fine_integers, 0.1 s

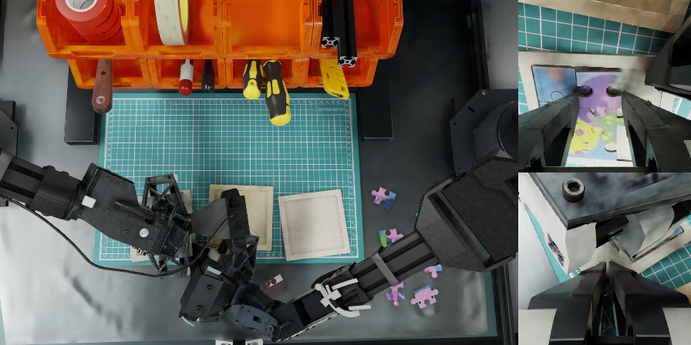R -164 76 18, 52 67 -53, 85 -46 26, 0. L -126 107 20, 10 3 -99, -99 -13 -11, 28. Camera -186 -10 790, 19 -3 -98, -2 -100 3
-16394,7565,1835,-20635,-14493,-13419,0,-12601,10710,2036,-22928,20103,-907,2771

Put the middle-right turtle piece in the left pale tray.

-16712,7277,1370,-20672,-14669,-13254,0,-12535,10789,2318,-22944,20074,-882,2446
